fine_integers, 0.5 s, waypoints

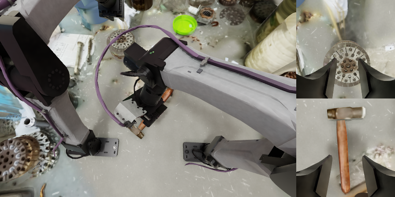R 135 18 99, -42 33 -85, 63 78 0, 55. L 510 154 158, 62 -5 -78, -7 -100 1, 40. Camera 40 -11 546, 30 5 -95, 5 -100 -4
13492,1840,9896,-8672,-24510,-2467,5548,51011,15374,15850,29371,-1059,10225,3992

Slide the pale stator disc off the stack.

12423,2020,9786,-7934,-24206,-2335,5538,51837,15119,15328,29355,-809,10510,3964
